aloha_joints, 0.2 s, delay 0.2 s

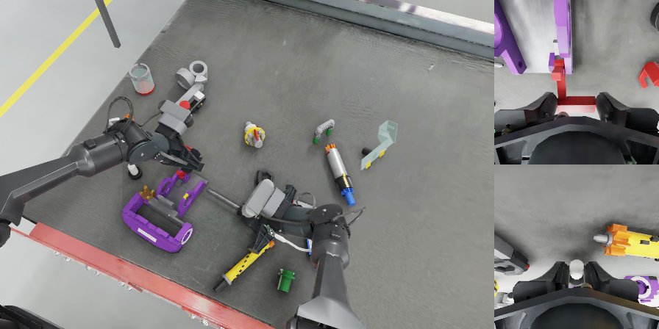R joints 5 118 -74 57 54 -112, 408 -105 23, 15 69 -71, -98 20 -1, 17. L joints -19 120 -93 9 39 -18, 487 96 47, 48 -10 -87, 20 98 0, 49. Camera 131 -195 760, 46 17 -87, 35 -94 0
[-0.329, 2.089, -1.620, 0.160, 0.685, -0.308, 0.57, 0.092, 2.062, -1.296, 1.001, 0.939, -1.948, 0.19]

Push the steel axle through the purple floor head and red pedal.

[-0.329, 2.096, -1.614, 0.163, 0.669, -0.312, 0.09, 0.092, 2.062, -1.296, 1.001, 0.939, -1.948, 0.00]
